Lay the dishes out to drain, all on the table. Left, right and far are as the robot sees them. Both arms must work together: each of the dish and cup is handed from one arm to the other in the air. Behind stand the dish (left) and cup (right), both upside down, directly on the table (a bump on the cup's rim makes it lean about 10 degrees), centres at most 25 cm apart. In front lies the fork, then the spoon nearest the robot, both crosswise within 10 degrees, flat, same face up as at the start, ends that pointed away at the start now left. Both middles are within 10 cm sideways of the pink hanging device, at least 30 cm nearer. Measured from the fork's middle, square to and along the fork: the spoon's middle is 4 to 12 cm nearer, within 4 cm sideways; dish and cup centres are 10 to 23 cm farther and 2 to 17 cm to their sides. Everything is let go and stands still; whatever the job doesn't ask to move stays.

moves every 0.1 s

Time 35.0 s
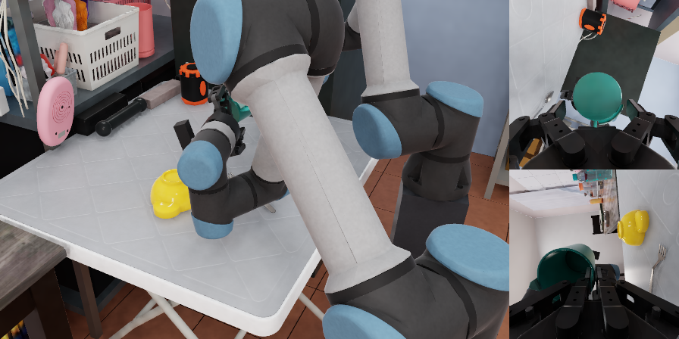C533 R499641529440500420508600494006 L491632513519510598469406516085

L501500510
L501500509
L501500508
L501501507
L501501507
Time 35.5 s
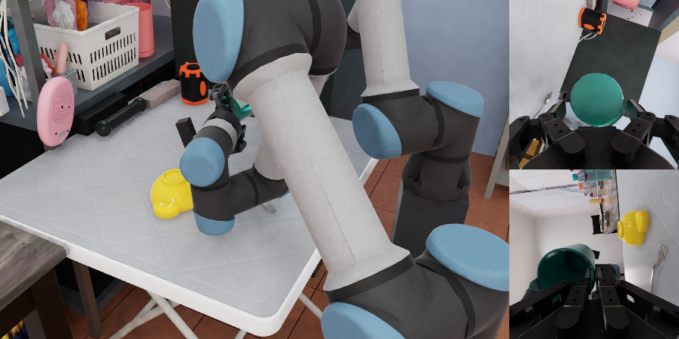C533 R499641528440500420508600494006 L492632516519510598469406515085

L500501506
L500500506500499500500
L500500505
L500500505
L500500505
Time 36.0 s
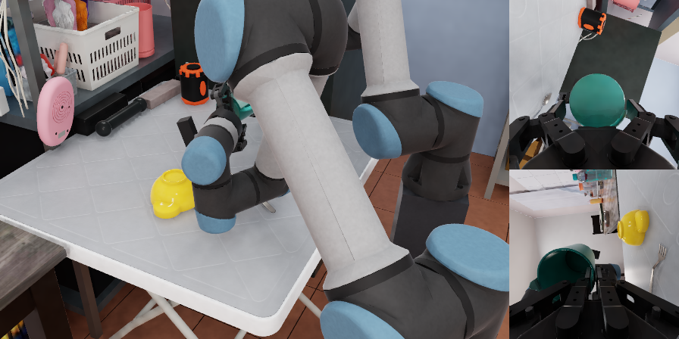C533 R499641528440500420508600494006 L492632517518510598469406515085

L500500505
L500500504
L500500503
L500500503
L500500504
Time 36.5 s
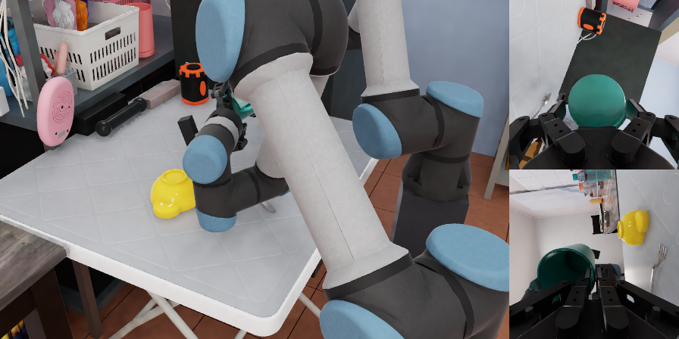C533 R499641528440500420508600494006 L492632518518510598469406515085

L500500504
L501501504
L500501503500500500492
L500501502500500500492
L500500501500500500492
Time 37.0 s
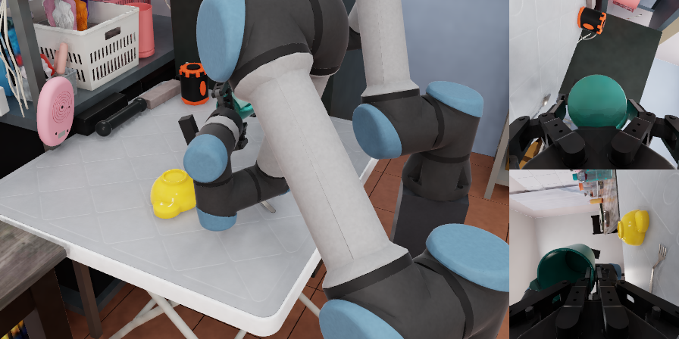C533 R499641528440500420508600494006 L492632519518510598469406515082

hold
hold
hold
hold
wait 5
L500500500500500500460
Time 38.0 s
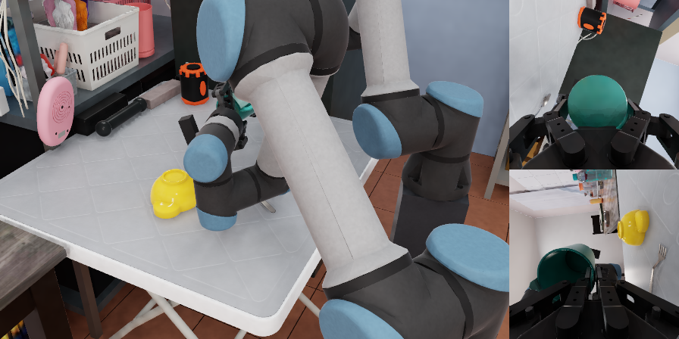C533 R499641528440500420508600494006 L492632520518510598469406515077

L500500500500500500460
L500500500500500500460
hold
L499498498500500500460
L499498499500500500460
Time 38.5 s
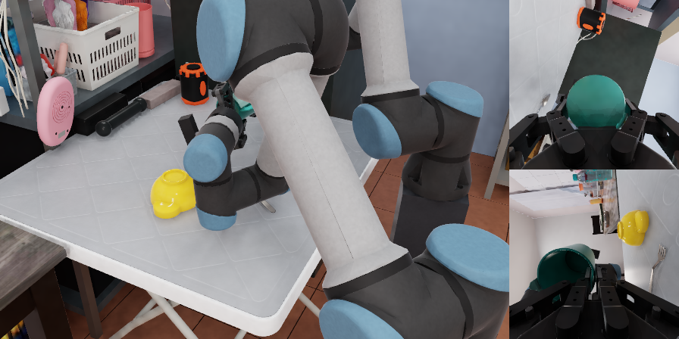C533 R499641529440500420508600494006 L492632519518510598469406515071

L499498499500500500460
L499498499
L499498499
L499499499
L499499499
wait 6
R500501500500500500538
R500501500500500500538
R501501500500500500538
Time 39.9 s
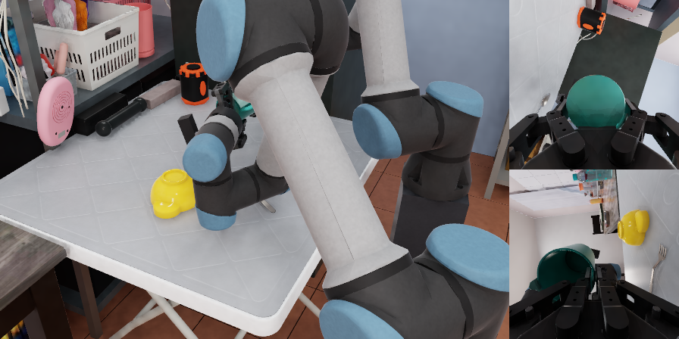C533 R499641528440500420508600494012 L492632519518510598469406515071

R501500501500500500538
R501500501500500500527
R501500501500500500512
R504501506 L500501501499500502490
R508501510 L499502501497501503490
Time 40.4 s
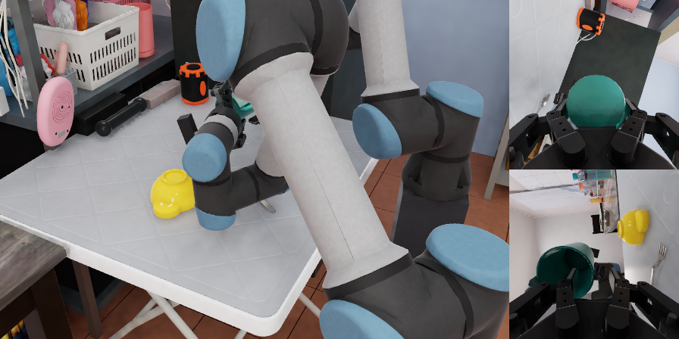C533 R500641529440500420508600494044 L491632519517510598470406515071

R511502515 L497503502496501504490
R514503518 L497504503495502505490
R515503519 L496504503495502505490
R516503520 L496505503494502506490
R516503520 L496505503494502506490
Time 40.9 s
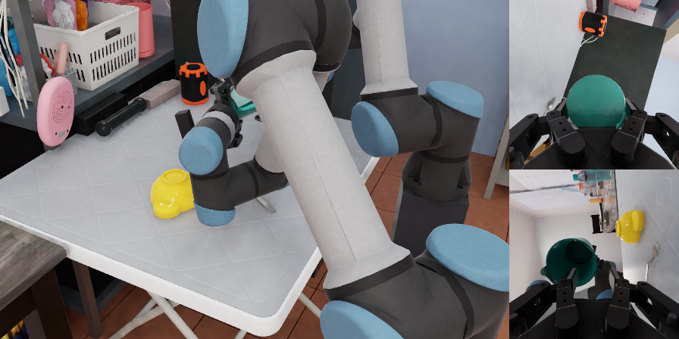C533 R504641533440500420507600494044 L490632520518516597475405520071

R516503521 L496505503494502506490
R512503517 L497504502496502505490
R513505515502501497500 L493506504492503508490
R514507514504502494500 L490509505489504512490
R512507511505502494500 L490509506489504512490
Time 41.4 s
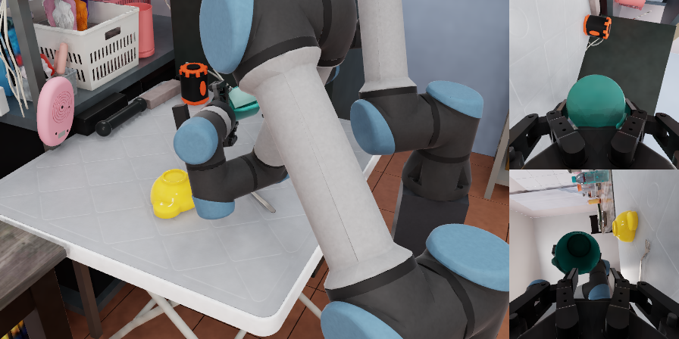C533 R508642538440502420509599495044 L488634521519524595483405527071

R514509511508504490500 L488510507487504515490
R515510511512505486500 L486511508485505516490
R513509509511504487500 L488509507487504514490
R514510509513505485500 L486510507486505516490
R515511509514505484500 L486511508485505517490
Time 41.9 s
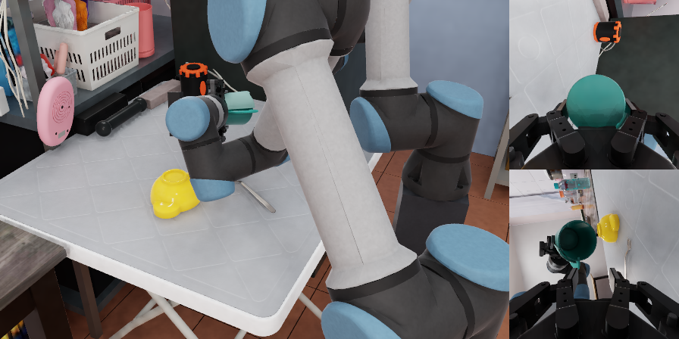C533 R512645541439518423522597505044 L484637523517540590500409540071

R513510508512505486500 L488510507487505514490
R514511508513505484500 L487510508486505516490
R515512508514506483500 L487511509485505517490
R513510507512505486500 L489509508487505514490
R515511508514505484500 L488510508486505516490
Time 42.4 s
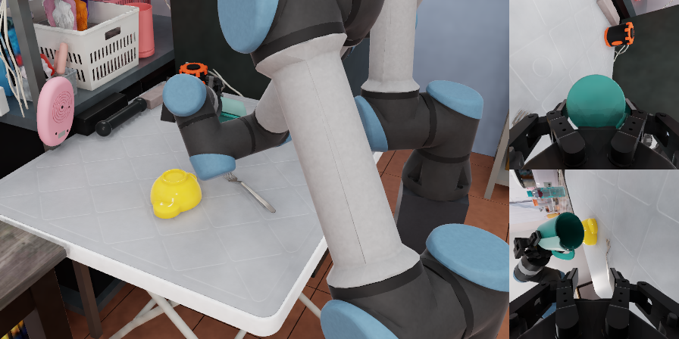C533 R517649543440538430538591517044 L479640525513555582517417553071

R516512509515506483500 L487510509484505517490
R514510507513505486500 L489509508487505514490
R515511508514505485500 L487510508485505516490
R516512508515505484500 L486510509485505517490
R514510507512505486500 L488509508487505514490
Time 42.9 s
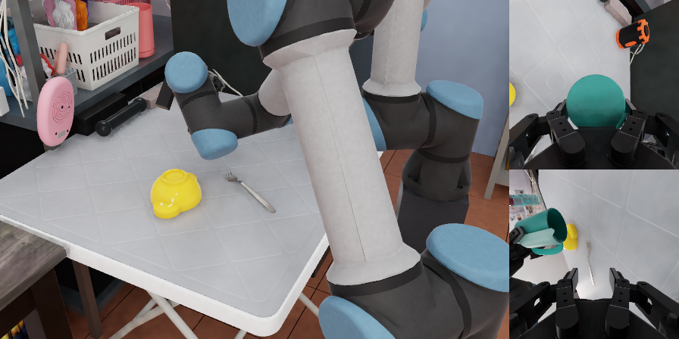C533 R521652545444557440553580527044 L475643527506568573532430563071

R515511508513505484500 L487509508486505516490
R516511508514506483500 L486510509485505517490
R513510507512505486500 L489508508487505514490
R515511507514505484500 L488509508486505516490
R516511508515505484500 L487509509485505517490
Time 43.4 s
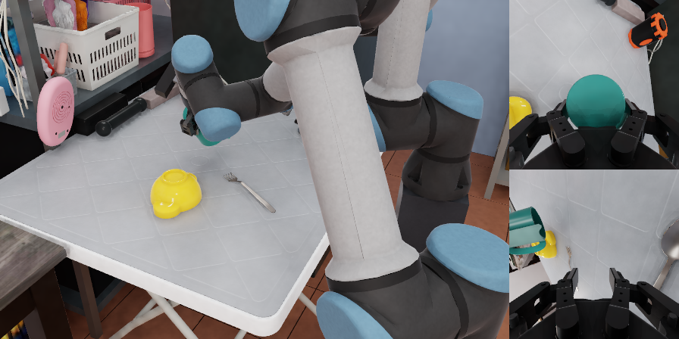C533 R526655547452573451567566534044 L470646529497578562546446571071

R513510506513504486500 L489508508487505515490
R515510507514505485500 L487509508485505516490
R516511507514505483500 L486510509484505517490
R513509506512504486500 L488510508487504514490
R515510507513505484500 L488512508486505515490
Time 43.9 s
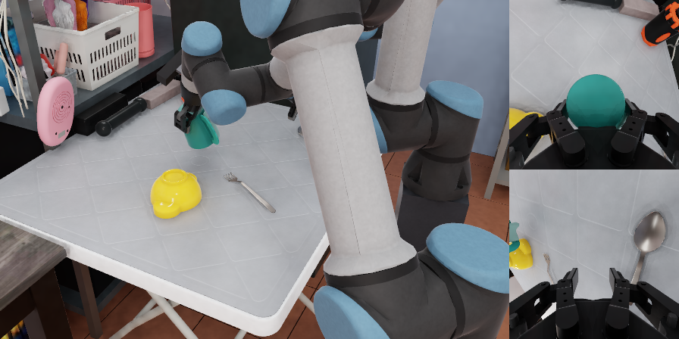C533 R531659549464586465578549539044 L466648531486585550557465575071

R516511508515505483500 L487514508485505515490
R514510507513505485500 L489514508487505514490
R516511507515505484500 L489517508490503510490
R516511508515505483500 L489519508493502506490
R515510507514505485500 L491518507496501503490
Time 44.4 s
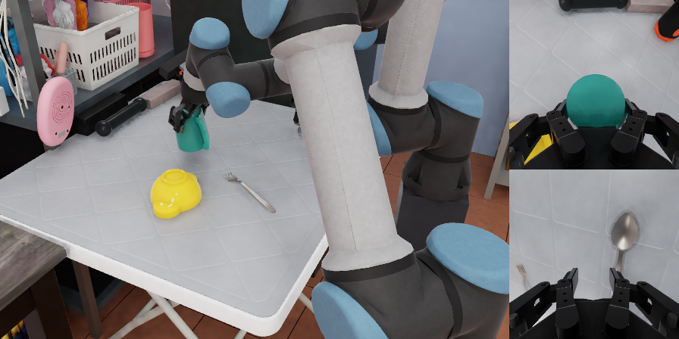C533 R535662552478595479587528541044 L462651532476588541563481575071

R516511507515505484500 L494521506
R517511508516505483500 L497523504
R515510507514505484500 L499522503
R512508505511504487500 L499519502
R509506504508503490500 L500516501
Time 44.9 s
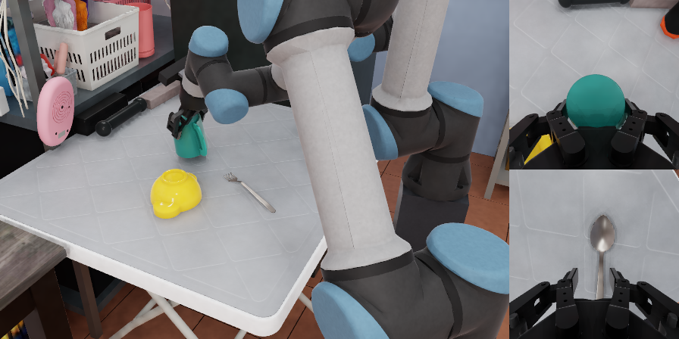C533 R540665554493600494591509539044 L461656534476588541563483575071

R507505502506502493500 L500513501
R506505502505502494500 L500512501
R504504501503501496500 L501511501
R503504500502501497500 L501510500
R501503499 L501509500
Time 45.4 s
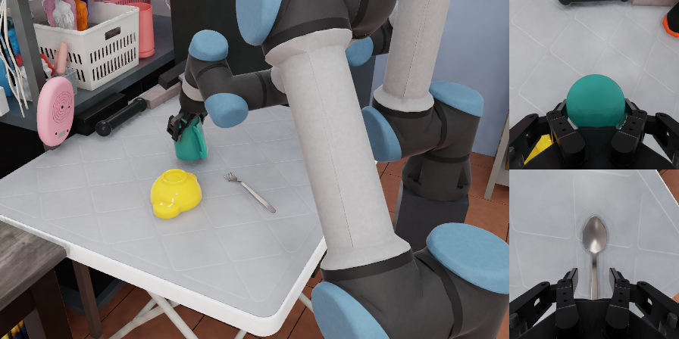C533 R542666555500600500593500538044 L460658534476588541563483575071

R501502499 L501509500
R500502499 L501509500499500500514
R500502499 L501508500499500500514
R500502499 L501507499499500500514
R500502498 L502506499499500499514
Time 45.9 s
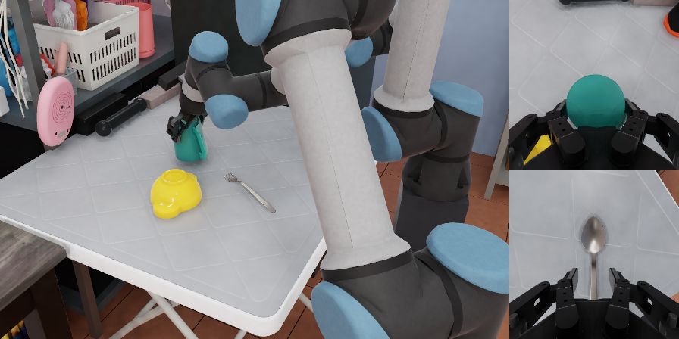C533 R542666555501600500593499538044 L460659534475588541563483576079

R500501498 L503501497499501499512
R500501498 L505496495
L506492493
L506488492
L506487492
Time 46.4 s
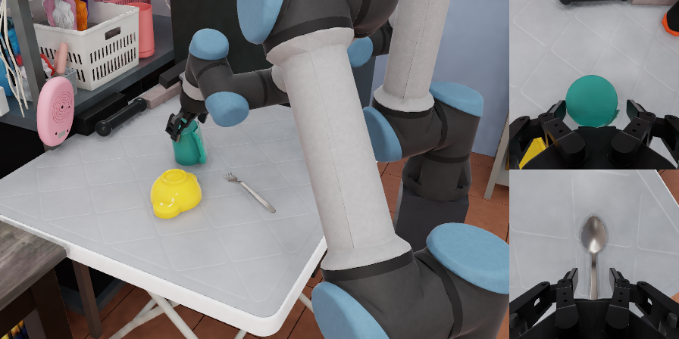C533 R542666555501600500593499538044 L461657533476588540564483575085

L506488493
L506489493
L506490494
L505491495
L505491495
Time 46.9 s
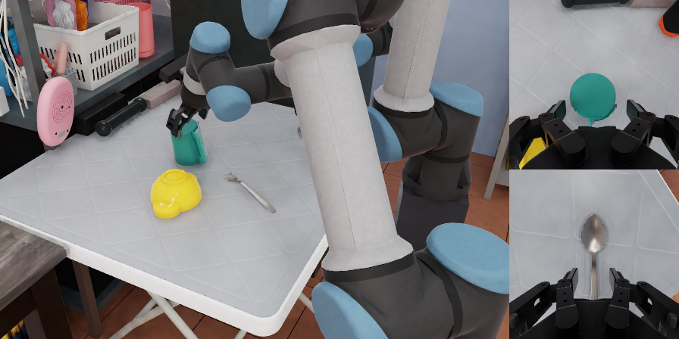C533 R542666554501600500593499538044 L462653530476588540564483575085

L505492496
L505493496
L505494497
L505495497
L504496498
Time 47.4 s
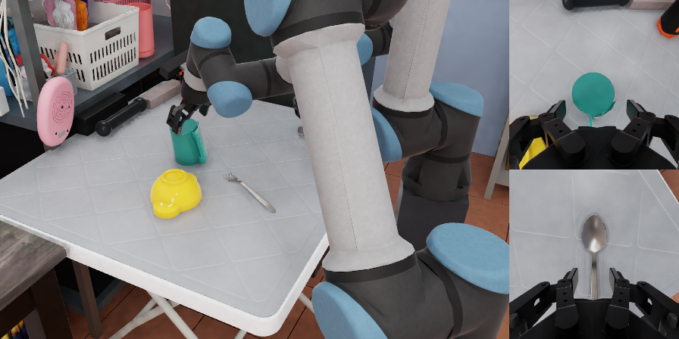C533 R542666554501600500593499538044 L462650529476588540564483575085

L504497498
L504497498
L504498499
L504499499
L504499499
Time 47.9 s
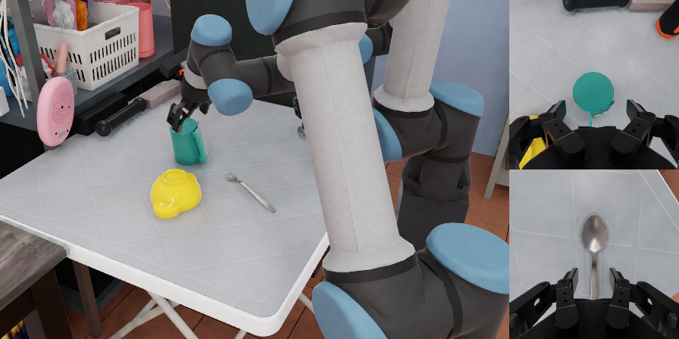C533 R542666554501600500593499538044 L463649529476588540564483575085

L504499499
L504499499
L504498499
L504498499
L504498499
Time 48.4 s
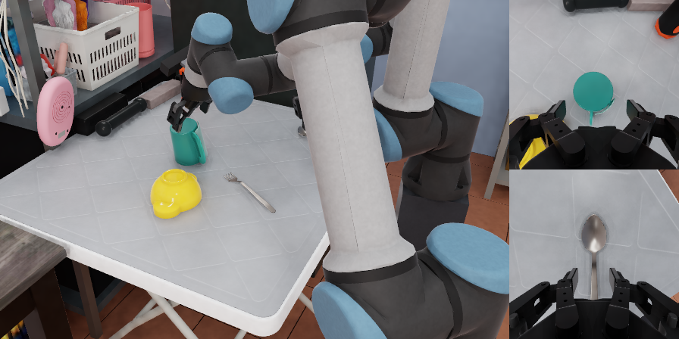C533 R542666554501600500593499538044 L463648528476588540564483575085

L504498499
L504498499
L504499499
L504500499
L504501499
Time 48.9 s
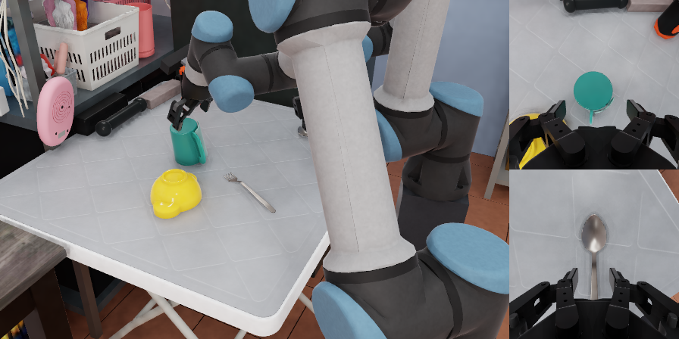C533 R542666554501600500593499538044 L464647528476588540564483575085

L503501500
L503501500
L503502500
L503502501
L503502501
L503502501
L503502501
L503502501
L502502500
L502502500
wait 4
L497499497
L491496488497499500500
L482491474494499499500
L471484457491499498500
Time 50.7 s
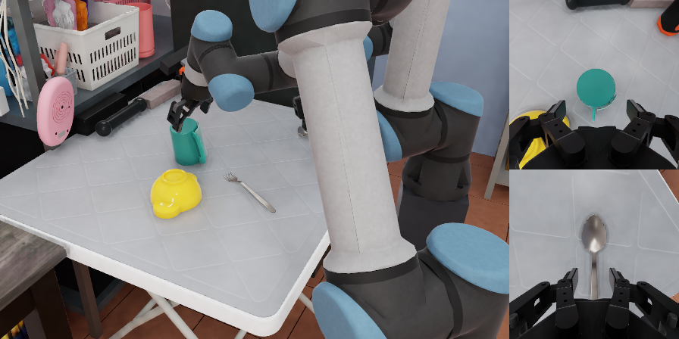C533 R542666554501600500593499538044 L463647525477590538563485576085

L462477439487499496500
L456469422485499495500
L454463406482500493500
L456457393481500491500
L461453384481500489500
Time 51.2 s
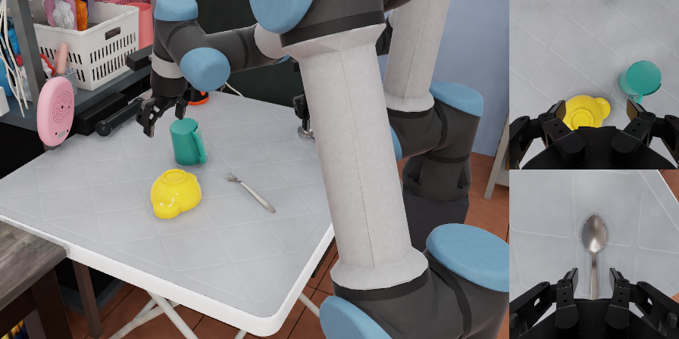C533 R542666554501600500593499538044 L450639501482596522562494578085

L472462409486500491500
L478461408487499491500
L485460408488499490500
L489459405488499489500
L494459408489500489500
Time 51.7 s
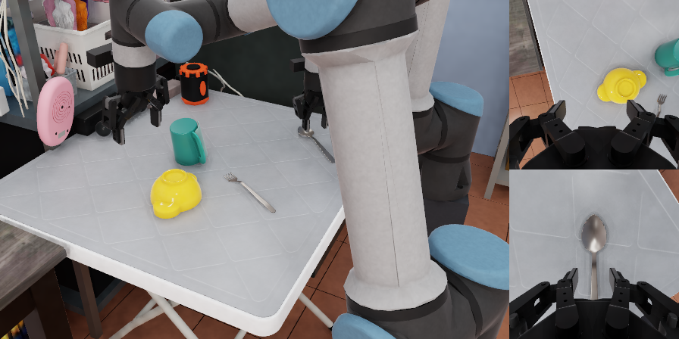C533 R542666554501600500593499538044 L444629475491599508562499579085

L498463420491500490500
L500471439494500493500
L500479460496500495500
L500487477498500498500
L499491488
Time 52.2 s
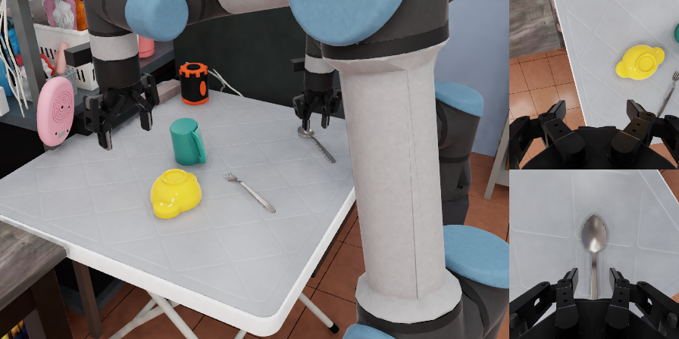C533 R542666554501600500593499538044 L444620455500600499562500579085

L499494494
L498495497
L498496498
L498497499
L498497499
L498497499
L498497499
L498498500
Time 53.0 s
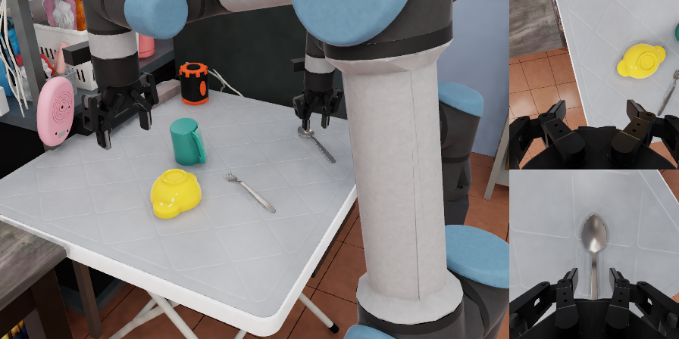C533 R542666554501600500593499538044 L444619454500600499562501579085

hold
hold
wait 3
R500506500500500500492
R501512500500500500492
R501518500500499500492
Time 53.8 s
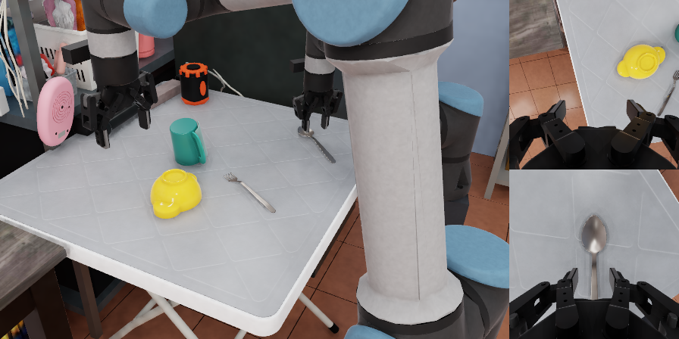C533 R542667555500600500593500538041 L443619454500600500562501579085

R502522500
R502523499
R502519499
R502516498
R502513498
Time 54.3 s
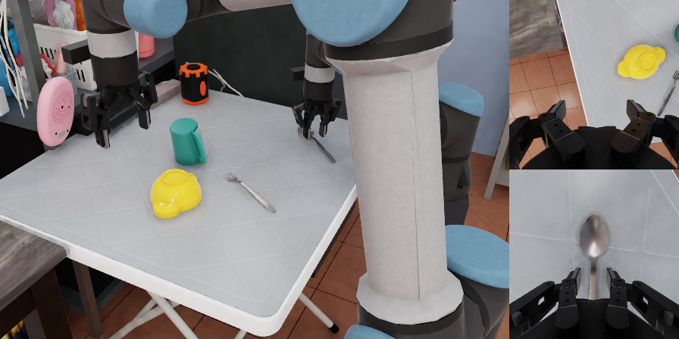C533 R542672555500600500592500538036 L443619454500600500562501579085

R501510498
R501508498
R501506498500500500464
R501504498500500500464
R501503498500500500464
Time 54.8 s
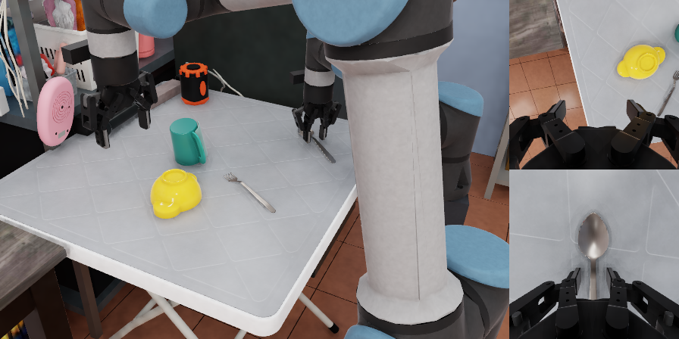C533 R542675555500600501592500538029 L443619454500600500562501579085

R501502498
R501501498499500500478
R501501498499500500491
R501499498499500500491
R501499498499500500491
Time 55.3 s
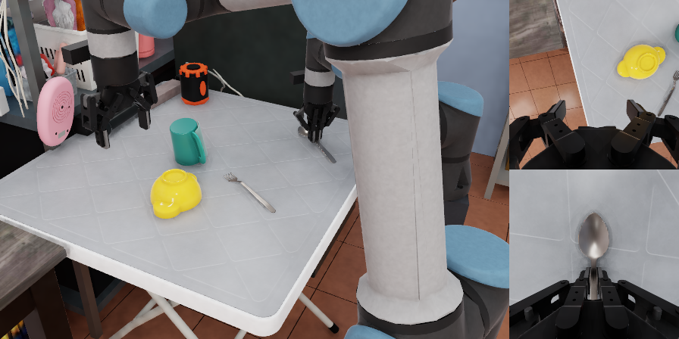C533 R542675555500600500592500538008 L443619454500600500562501579085

R501499498
hold
hold
hold
R500494500
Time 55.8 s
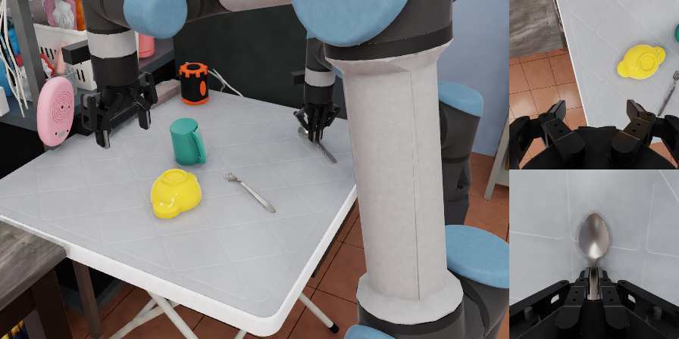C533 R542675554500600500592500538008 L443619454500600500562501579085

R500488500
R500482500
R500478501
R500476501
R500475501
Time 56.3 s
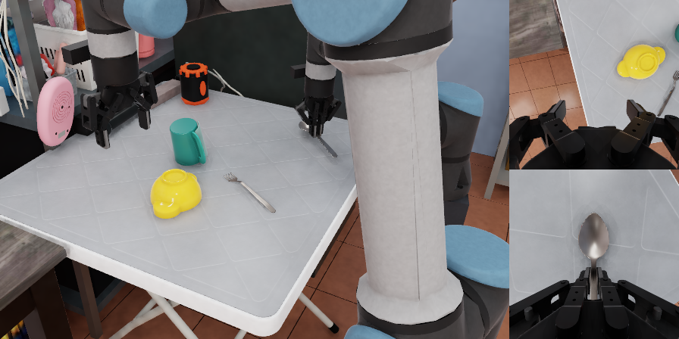C533 R543670554500600499592500538008 L443619454500600500562501579085

R500481501
R500487501
R500493501
R499496501
R499498501
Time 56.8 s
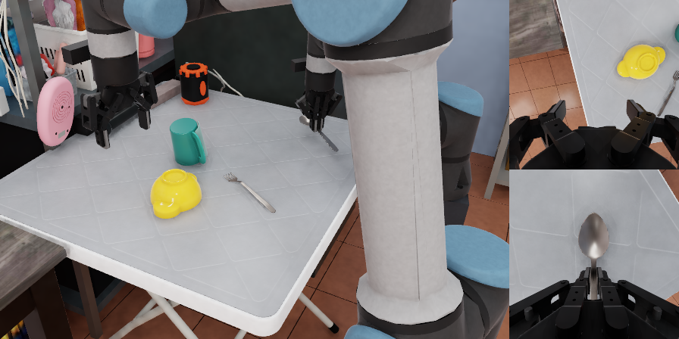C533 R543666554500600499592500538008 L443619454500600500562501579085

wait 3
R498500496501492500491
R497500490501484500491
R496500485501477500491
R495501480500472500491
R495501478500470500491
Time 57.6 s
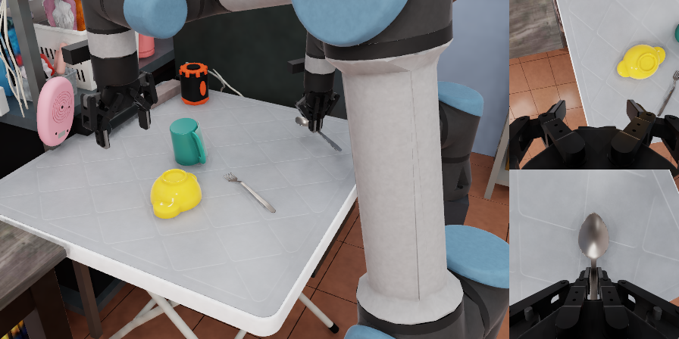C533 R542665552500600500586500550008 L443619454500600500562501579085

R495502477500469500491
R495502476500468500491
R495502476500468500491
R495502476500467500491
R495502476500467500491
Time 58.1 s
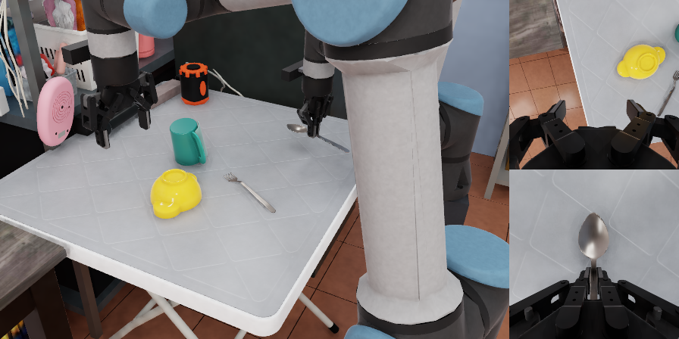C533 R540666545500600501563500578008 L443619454500600500562501579085

R495502476500467499491
R495502476500468499491
R495502476500468499491
R496502476499468500491
R496502476499468500491
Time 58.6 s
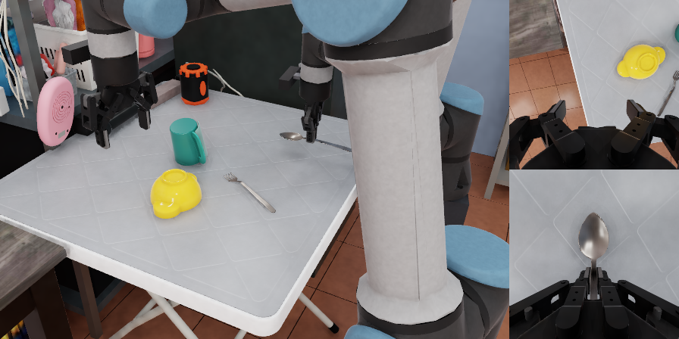C533 R538666539500600501534499594008 L443619454500600500562501579085

R496502476499467500491
R496502475500467500491
R495502475500467499491
R495503475500467499491
R495503476500468499491
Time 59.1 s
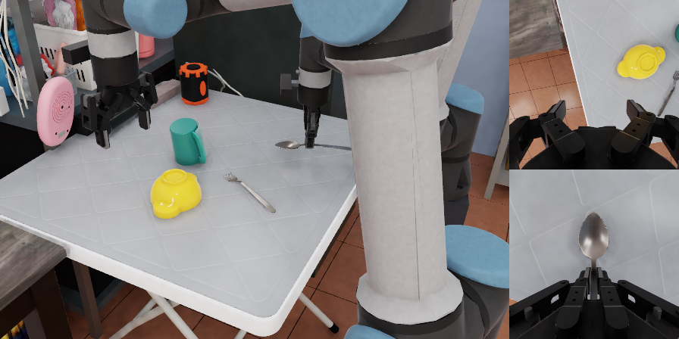C533 R536666532500600501500499600008 L443619454500600500562501579085

R496503476500468500491
R496502476500468500491
R496502476500468500491
R496502476500467500491
R496502476500467500491
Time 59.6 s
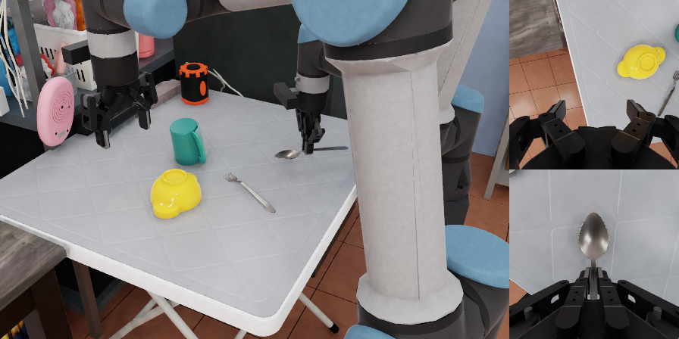C533 R534666525500600501467499594008 L443619454500600500562501579085

R496502476500467500491
R496502476500468499491
R495502476500468499491
R495502476500468499491
R496502476499468499491
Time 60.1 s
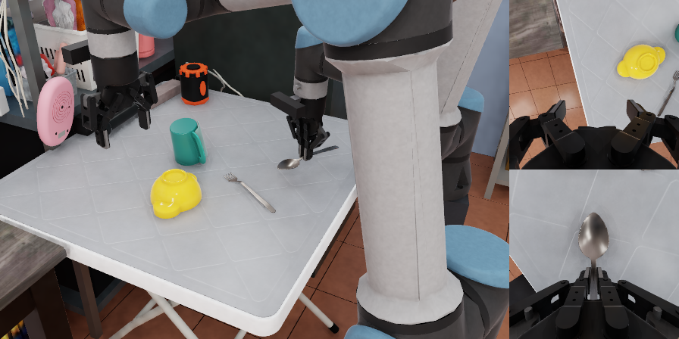C533 R532666518500600501438499578008 L443619454500600500562501579085

R496502477499467500491
R496503477499467500491
R496503477500467500491
R496503477500467500491
R496504476500468499491
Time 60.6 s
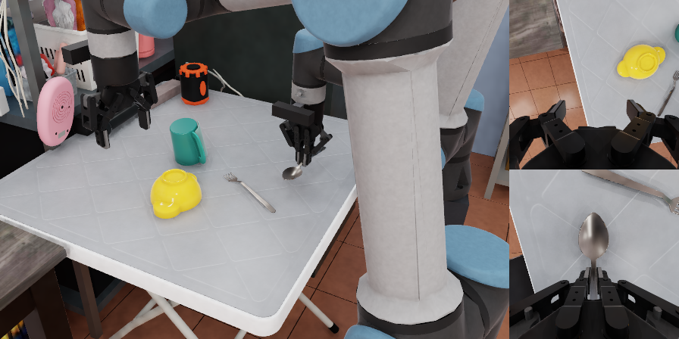C533 R530667512499600500415499553008 L443619454500600500562501579085

R496504476500468499491
R496507477500474499491
R496510478500480499491
R496512479500486500491
R497511483500491500491
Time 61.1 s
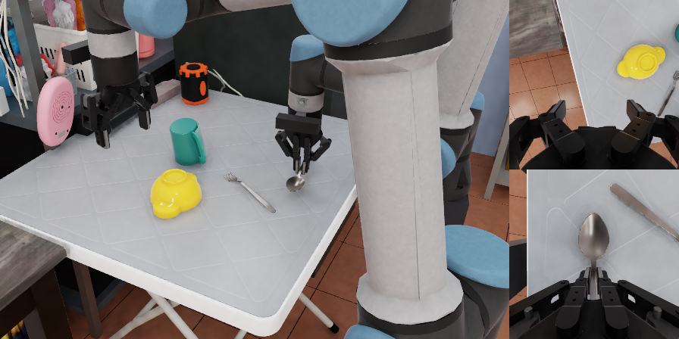C533 R528668505499600500405499530008 L443619454500600500562501579085

R499514488500495500491
R500516492
R501514495
R502513497
R502512498
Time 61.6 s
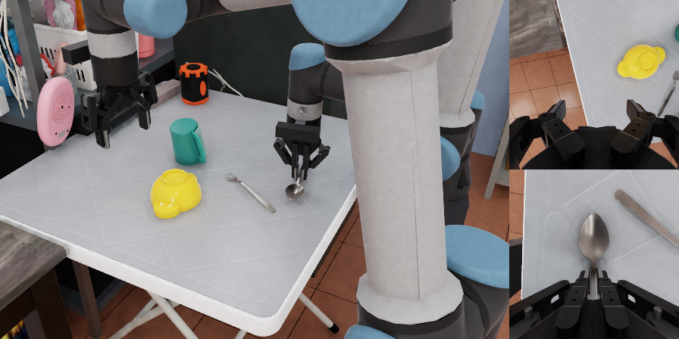C533 R528672503499600501404499527008 L443619454500600500562501579085

R502510498
R503509498
R503507498499500499527
R503505498499500499527
R503503498499500499527
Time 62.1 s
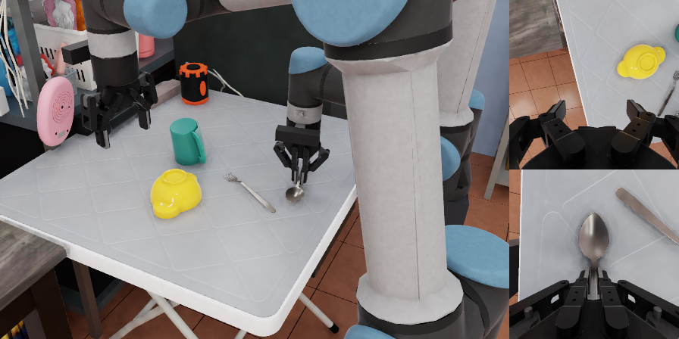C533 R528674503499600500404499527013 L443619454500600500562501579085

R502502498500500499527
R502496499500500499518
R502490499
R502484499
R501480499
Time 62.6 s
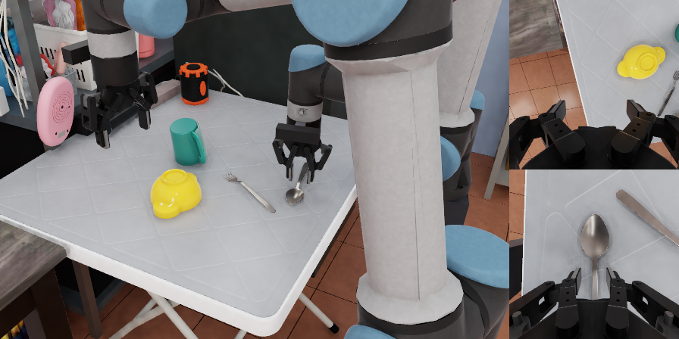C533 R528672503500600500404500527035 L443619454500600500562501579085

R501477499
R501477500
R501483500
R501488500
R501494500
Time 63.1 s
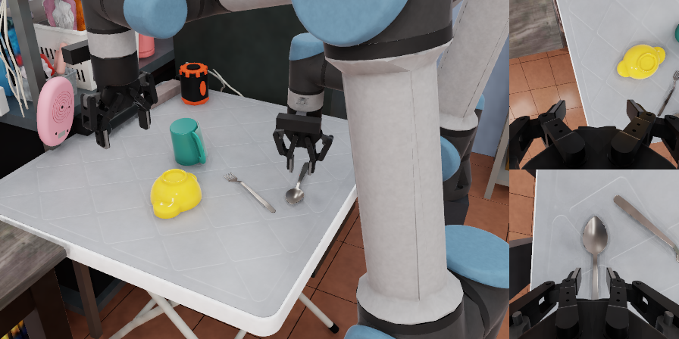C533 R528666503500600500404500527035 L443619454500600500562501579085

R501497500
hold
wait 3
R498500500500497500500
R491499501500492500500
R481498501500483500500
